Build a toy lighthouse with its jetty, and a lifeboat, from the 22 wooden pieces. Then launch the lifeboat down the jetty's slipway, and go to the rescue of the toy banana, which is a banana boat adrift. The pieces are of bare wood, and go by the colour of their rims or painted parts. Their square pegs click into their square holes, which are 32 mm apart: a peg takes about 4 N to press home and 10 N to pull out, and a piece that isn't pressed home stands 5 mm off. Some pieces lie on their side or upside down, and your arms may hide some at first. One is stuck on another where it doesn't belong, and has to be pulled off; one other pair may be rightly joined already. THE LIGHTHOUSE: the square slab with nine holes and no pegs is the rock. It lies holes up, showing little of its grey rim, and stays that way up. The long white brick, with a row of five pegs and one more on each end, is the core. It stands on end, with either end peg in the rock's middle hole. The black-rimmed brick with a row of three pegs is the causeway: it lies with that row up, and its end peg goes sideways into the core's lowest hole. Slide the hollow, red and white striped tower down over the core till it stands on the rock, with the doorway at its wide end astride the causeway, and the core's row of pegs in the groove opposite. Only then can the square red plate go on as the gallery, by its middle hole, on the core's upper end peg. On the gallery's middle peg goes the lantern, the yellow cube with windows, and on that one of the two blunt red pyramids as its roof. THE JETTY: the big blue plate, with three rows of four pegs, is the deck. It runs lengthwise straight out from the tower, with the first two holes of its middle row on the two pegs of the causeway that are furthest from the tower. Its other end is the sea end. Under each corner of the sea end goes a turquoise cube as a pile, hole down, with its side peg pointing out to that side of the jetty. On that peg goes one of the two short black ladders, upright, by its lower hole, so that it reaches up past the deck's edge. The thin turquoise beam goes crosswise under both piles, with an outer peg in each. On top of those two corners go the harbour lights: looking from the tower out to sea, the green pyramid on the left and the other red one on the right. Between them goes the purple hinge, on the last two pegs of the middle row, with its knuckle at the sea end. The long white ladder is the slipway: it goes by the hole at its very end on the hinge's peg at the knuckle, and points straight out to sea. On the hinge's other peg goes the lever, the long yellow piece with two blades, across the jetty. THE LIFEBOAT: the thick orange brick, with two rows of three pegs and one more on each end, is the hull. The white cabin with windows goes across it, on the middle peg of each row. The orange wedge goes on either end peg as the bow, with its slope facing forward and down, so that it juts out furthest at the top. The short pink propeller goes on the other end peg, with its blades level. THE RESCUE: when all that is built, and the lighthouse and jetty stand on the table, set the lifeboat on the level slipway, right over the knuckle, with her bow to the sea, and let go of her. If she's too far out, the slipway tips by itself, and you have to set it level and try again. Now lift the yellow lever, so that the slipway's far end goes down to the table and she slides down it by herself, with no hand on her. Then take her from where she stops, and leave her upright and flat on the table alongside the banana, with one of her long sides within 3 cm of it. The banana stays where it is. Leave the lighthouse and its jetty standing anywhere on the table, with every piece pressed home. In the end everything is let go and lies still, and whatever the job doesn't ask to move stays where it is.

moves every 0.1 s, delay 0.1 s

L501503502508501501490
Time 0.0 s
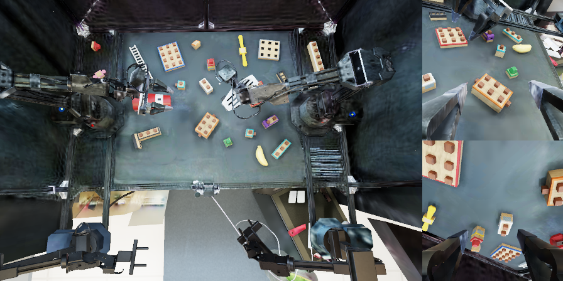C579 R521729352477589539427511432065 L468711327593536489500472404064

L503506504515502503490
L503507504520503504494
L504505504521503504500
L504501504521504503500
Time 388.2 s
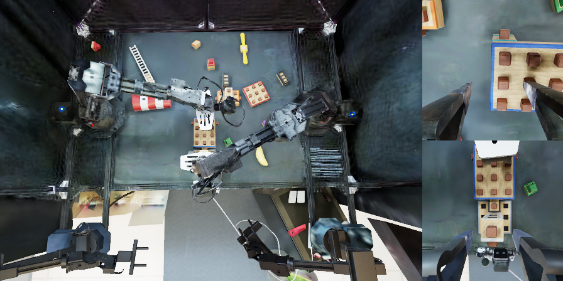C579 R491716283496597524600504500053 L492743322509600499507499400054

R500464516495506506500 L504485515498496480500
R501463518495506507500 L503484513498497482500
R502464518495506506500 L502485509498497484500
R505468519496506505500 L502487504499499489500
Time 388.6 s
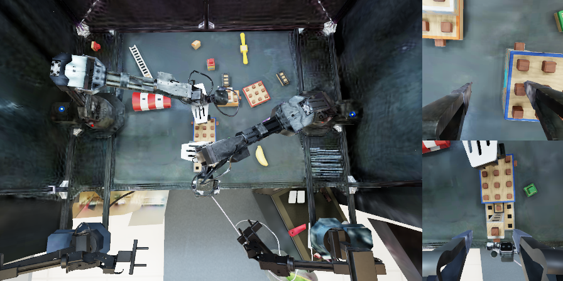C579 R491701289489598519599513493053 L494742327528596499511495401054

R506469521496506505500 L502488500499499493500
R507469522496507506500 L501490497500501497500
R510473524496508504500 L502489497
R512479527496509502500 L502489496
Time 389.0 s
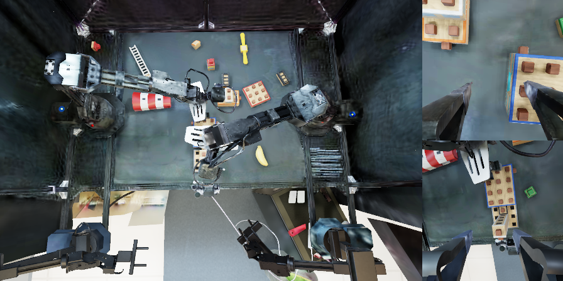C579 R494688296483597515597520484053 L494742328532595499511495401054

R513481528496509501500 L501490497
R515486531497511499500 L502489496
R518491532497512497500 L502489497499500497500
R520494533497513496500 L502490497
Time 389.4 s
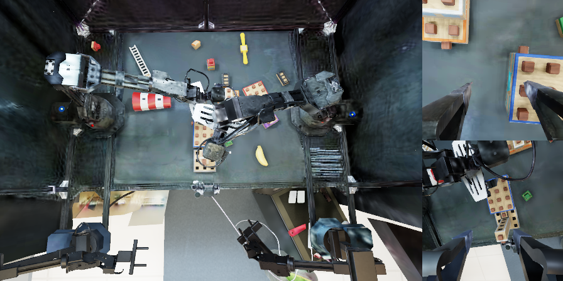C579 R500679307482598512594521471053 L494742328531595499511495401054

R522497533497513495500 L501490497
R524500532497513494500 L501490497
R524502531497514493500 L501489497
R526503530497514493500 L501489497
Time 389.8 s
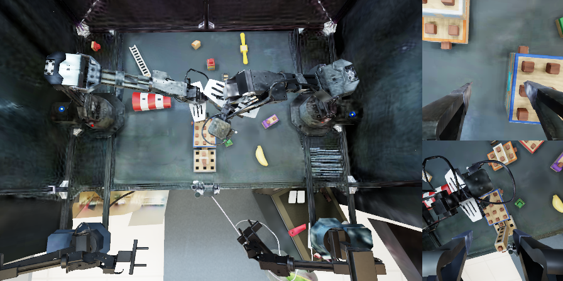C579 R509675319487599511588516456053 L494742328532595499511495401054

R527506529497514492500 L501489497
R527506528497514492500 L502488497500501497500
R529510526496514492500 L502489497
R530515525496515492500 L502490498
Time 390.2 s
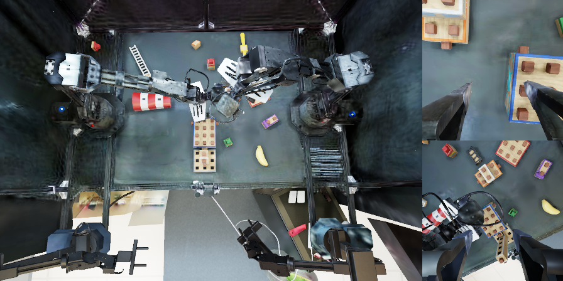C579 R519674330494599509580510441053 L494742328532595499511495401054

R527517523497514493500 L501490497
R523527519497513494500 L502490496
R521536515497512495500 L501492497
R518540513497511495500 L501496497
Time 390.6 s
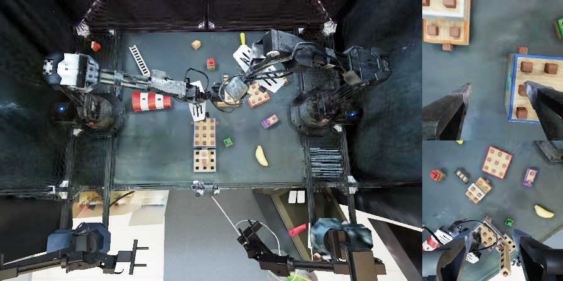C579 R530679338498600506570505428053 L494740328533594499511495401054

R516543510497509496500 L501496498
R515547508497508497500 L501496498
R514549506497507497500 L501495498
R507537504498505496500 L501495496
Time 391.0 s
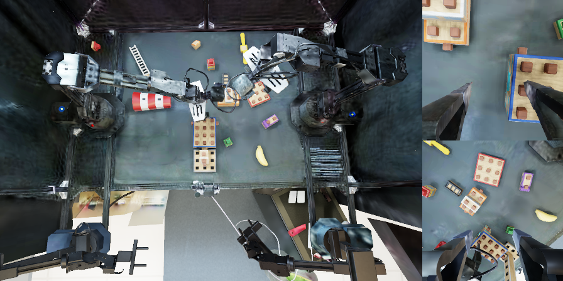C579 R537690341498600503562504422053 L494740328533594499511495401054

R507538504498505496500 L501496496
R510543502497505496500 L501496498
R513549504497506497500 L500497498
R508537503498504497500 L501496498
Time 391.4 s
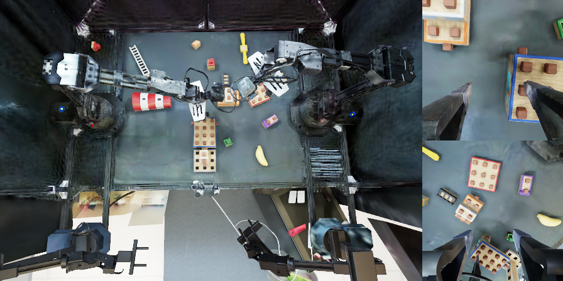C579 R542701343498600502558503418053 L494740328533594499511495401054

R509537502498504496500 L501496497
R510543501498504496500 L500499497
R513549502498505496500 L501497498
R509538501498504496500 L501496497
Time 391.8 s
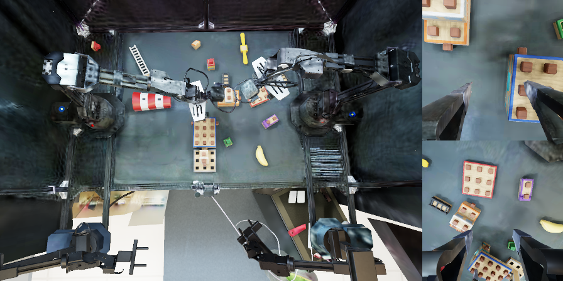C579 R546711344497600501554502416053 L494740328533594499511495401054

R506539500498503495500 L500497497
R505544500498502495500 L501496497
R506549501498502494500 L501497498
R505542501498502495500 L501497498
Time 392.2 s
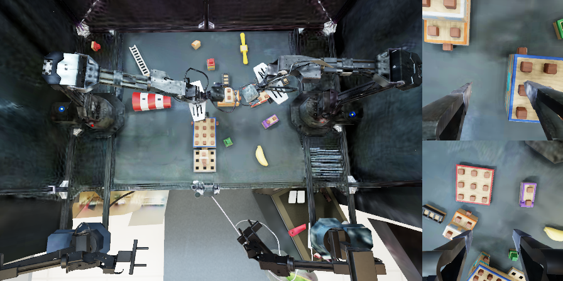C579 R548721344497600500553502415053 L494740328533594499511495401054

R503538501499502494500 L501497497
R503536500499501494500 L501497497
R502534499498501494500 L501497498
R503531499499501495500 L501496498
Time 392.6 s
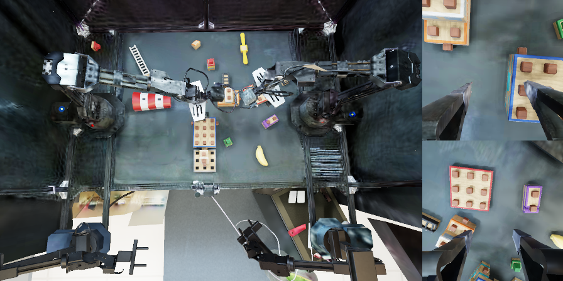C579 R548729344498600500552502415053 L494740328533594499511495401054

R503527500499501495500 L501496497
R504524500499501495500 L501497498
R503523500499501494500 L501497497
R504523500499501494500 L501496498
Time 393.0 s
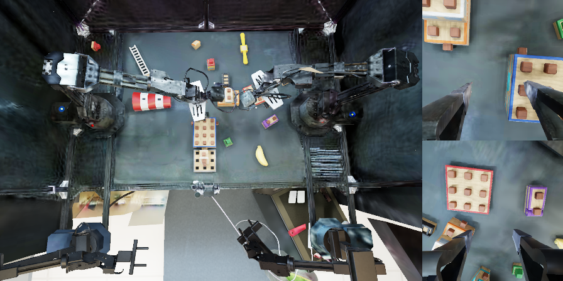C579 R548734344497600501552502414053 L494740328533594499511495401054

R504522500499500494500 L501497498
R504521500499500495500 L501497497
R504519500499500495500 L501497498
R504516500498501495500 L501496497
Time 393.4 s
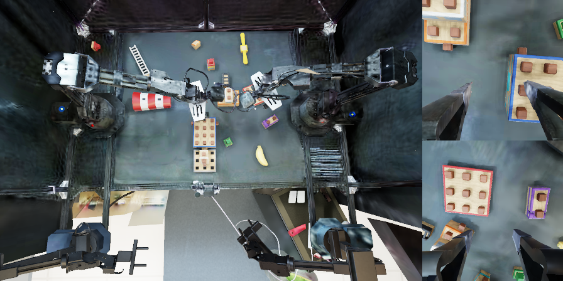C579 R548736344497600501552502414053 L494740328533594499511495401054

R504514500498501494500 L500497498
R504514500499501494500 L501497497
R504514499499500494500 L501496497
R502512499499500495500 L500497497
